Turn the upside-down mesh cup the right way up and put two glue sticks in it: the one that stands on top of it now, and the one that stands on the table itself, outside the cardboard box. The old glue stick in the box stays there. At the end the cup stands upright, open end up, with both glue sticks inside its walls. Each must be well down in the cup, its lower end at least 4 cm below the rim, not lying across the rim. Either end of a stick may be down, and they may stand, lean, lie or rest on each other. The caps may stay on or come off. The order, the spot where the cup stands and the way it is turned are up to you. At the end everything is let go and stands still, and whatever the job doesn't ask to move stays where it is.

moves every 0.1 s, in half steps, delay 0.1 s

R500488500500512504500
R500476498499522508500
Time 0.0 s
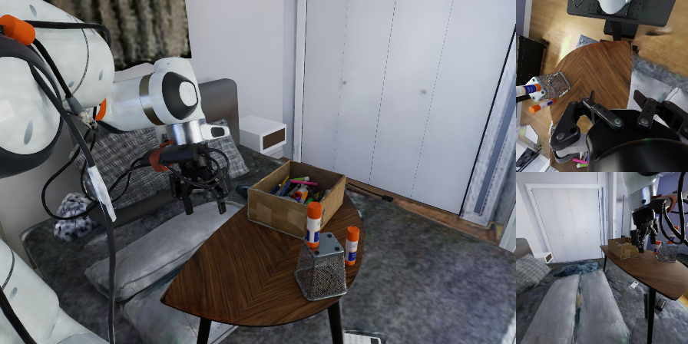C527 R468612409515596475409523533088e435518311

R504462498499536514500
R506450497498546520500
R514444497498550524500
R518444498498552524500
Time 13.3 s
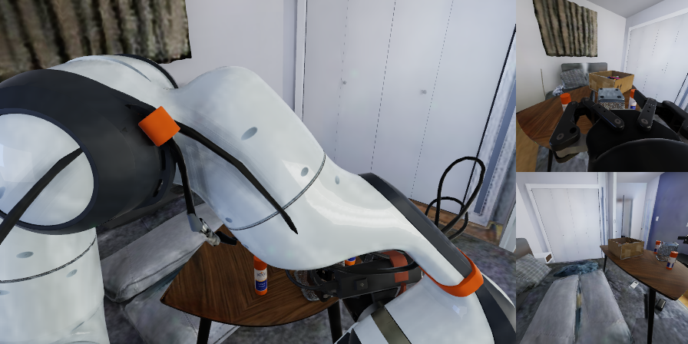C527 R535609381476500597597499524088e469523315

R496496502
R496498502
R496500502
hold
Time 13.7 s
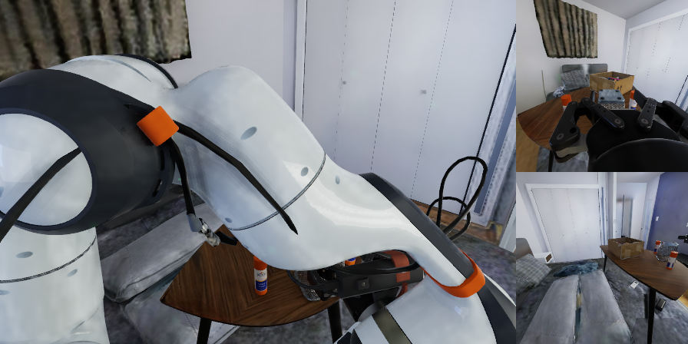C527 R535609382476499597597500524088e469523315

hold
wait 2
R494522516
R491540529
R491546533
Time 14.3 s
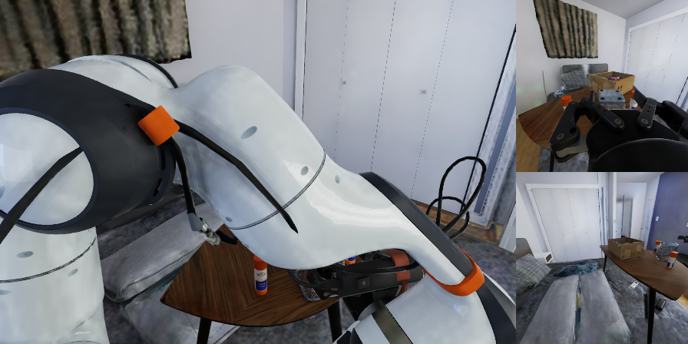C527 R534610382475499597597501525088e470524316

R492552537
R497552536
R501548534501504494500
R503542530501504494500
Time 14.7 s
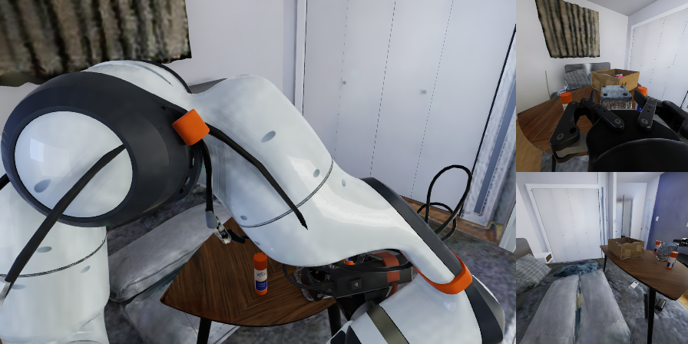C527 R532616387473499596596503527088e473525319

R505536527501504494500
R508528521501506494500
R510526519501506494500
R510526519501506494500
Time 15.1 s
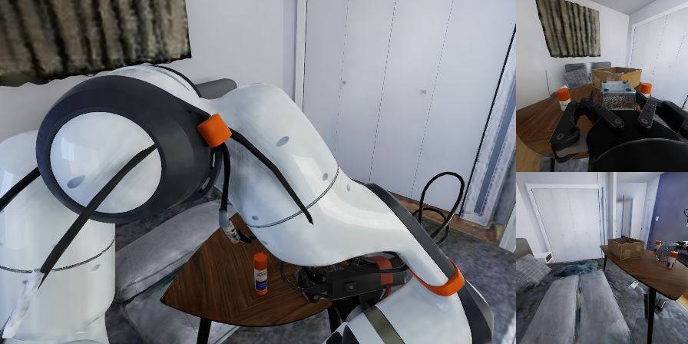C527 R531619389472499596596503528088e475526322

R508526521501506492500
R508528523501506492500
R508524519501506494500
R509520515499506494500
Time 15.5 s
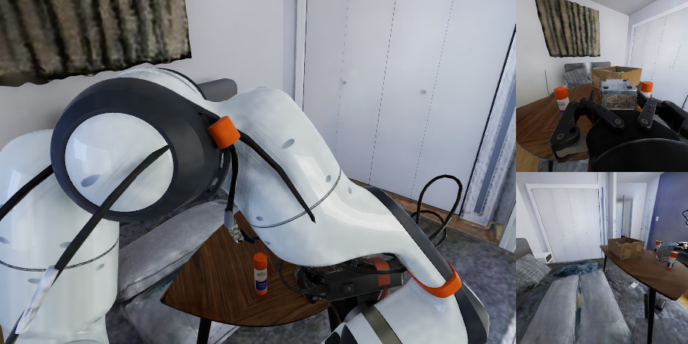C527 R531621390473499596596503527088e476527323

R509516511499506494500
R511512511501506494500
R509512511501506494500
R509512511501504494500
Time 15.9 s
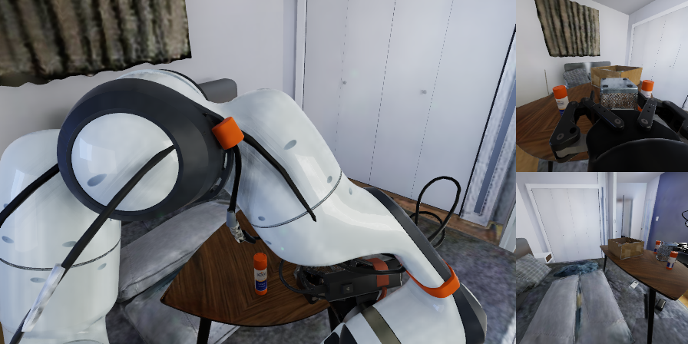C527 R531621391473499596596502527088e477527323

R507512509501504494500
R506508505
R504504500
R502500496
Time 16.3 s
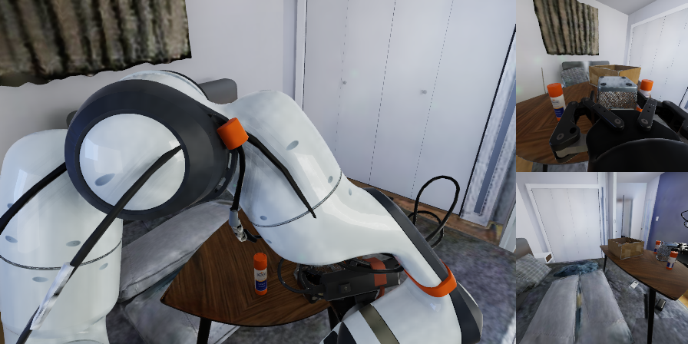C527 R532623392475500597597500525088e477528324

R502498496
R500498496
hold
hold
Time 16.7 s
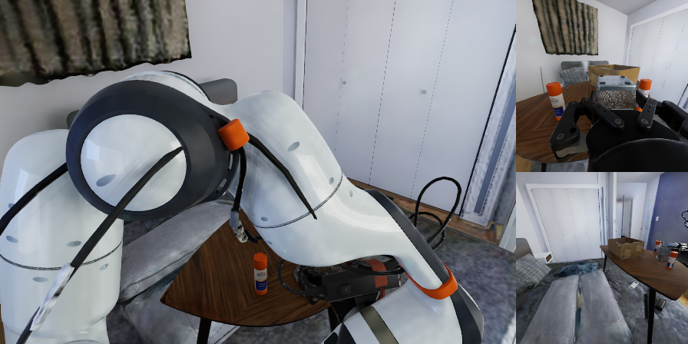C527 R532623392475500597597500525088e477528324

hold
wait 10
R498498500500500500460
R498498500500500500460
R498496500500500500460
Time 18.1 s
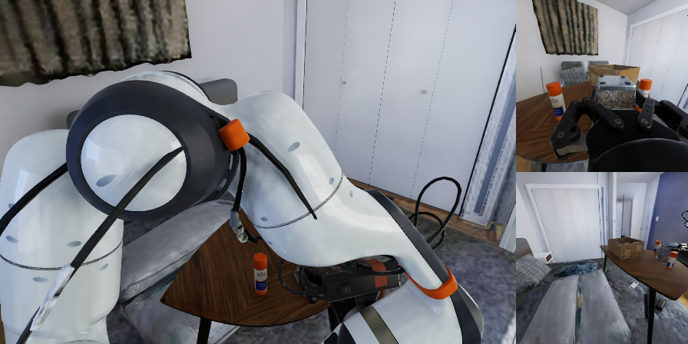C527 R532623392475500597597500525079e477528324

R498496500500500500460
R494474499500498496460
R490452501503496492460
R478440502506490482490
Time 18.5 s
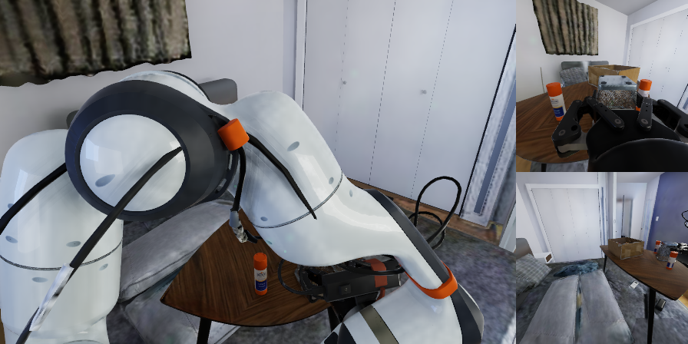C527 R532622392475499597597499525078e476527323

R464438502506484475490
R454452502509482467490
R447468503509480465490
R458484502517484445490
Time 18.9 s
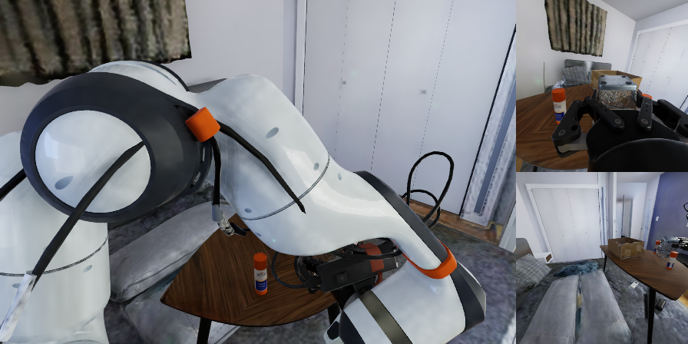C527 R529614393469500595594484531078e472525320

R470492501525490428490
R480496500536494399490
R486496499544494380490
R488496499549496370490
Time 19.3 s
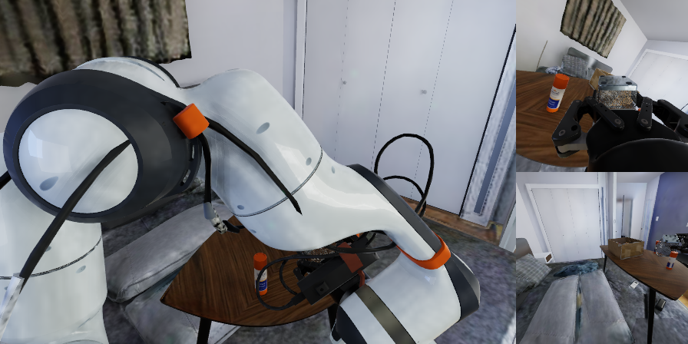C527 R526614393466500594575440527078e470524320

R490496497536496401490
R490496497538496397490
R490494497543496384490
R492494497549498372490
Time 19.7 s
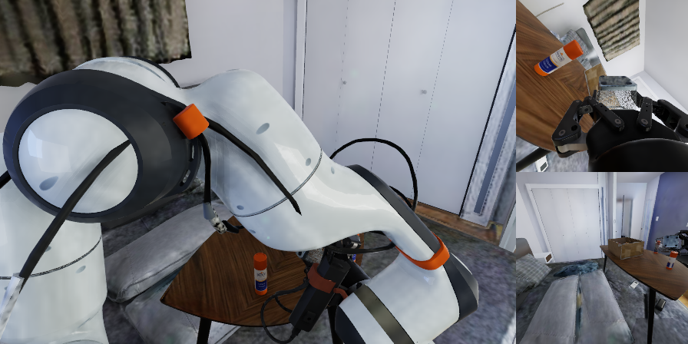C527 R526614393465500594529405511078e470524320

R492494497538498401490
R492494497540498395490
R494492497545498384490
R494492497549498370490
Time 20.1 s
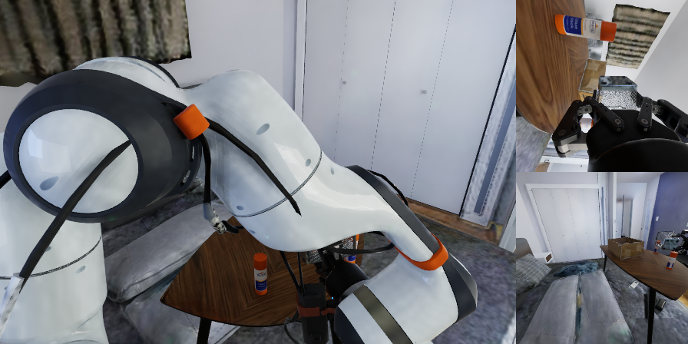C527 R525614393465501594473404491078e470524320

R496492498538498401490
R496492496540498395490
R496492496540498397490
R496492496542498396490
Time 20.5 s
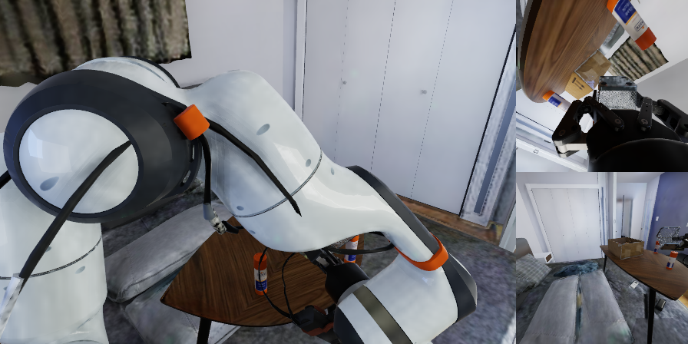C527 R526614393465501594428436474078e471524320

R494514497535498413490
R494536497529498428490
R496556498526498438490
R498572498524498444490
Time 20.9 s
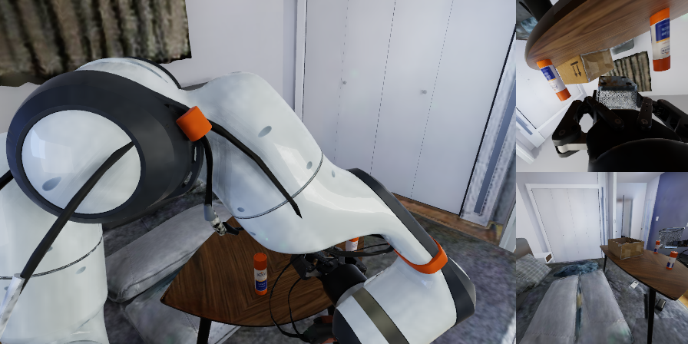C527 R525617393465501594409475467078e472525321

R502574500520498458490
R506568501515498471490
R512556503512498481490
R516544506510498485490
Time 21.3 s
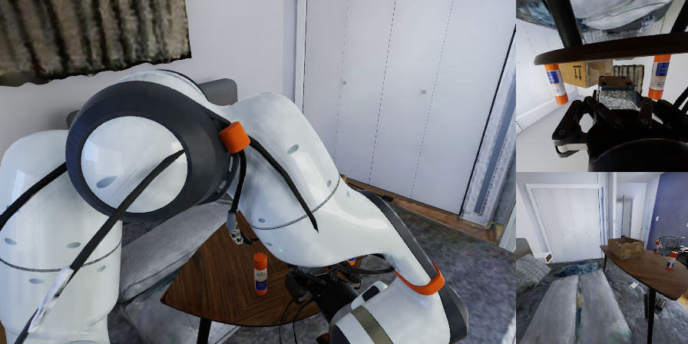C527 R523628392465502594407494465078e478528324

R518532506509498489490
R517520508509500493490
R518516506509500495490
R518516506506500497490
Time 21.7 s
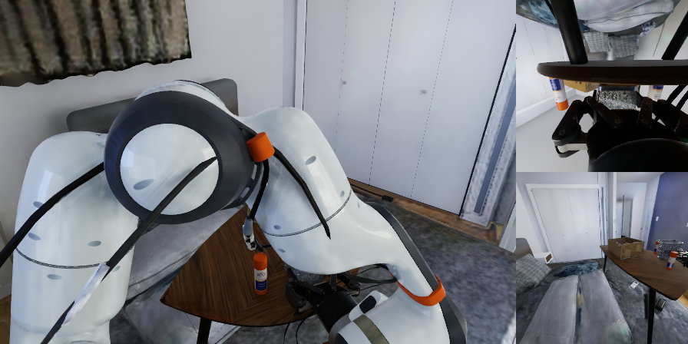C527 R523632392464502593407498464078e482531327

R516518506506500497490
R516520506506500499490
R516518506506500499490
R516514506506500499490
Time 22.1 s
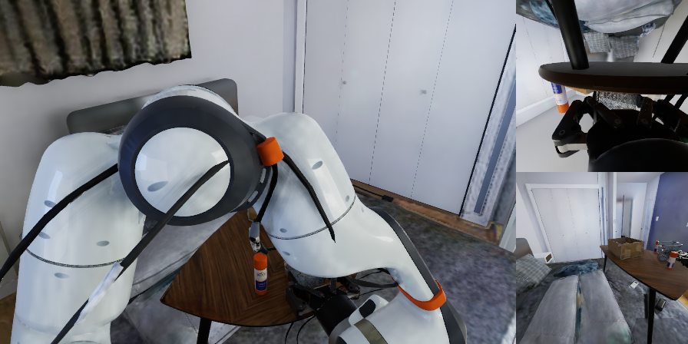C527 R523634392464502593407498464078e484532328

R516508506506500499490
R516504506506500499490
R514502505
R514502505
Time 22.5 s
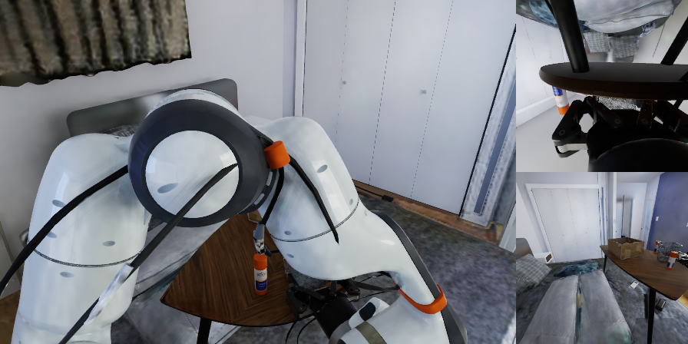C527 R523635392464501593407498464078e485534328

R514502505
R512504503
R508504503
R504502500
hold
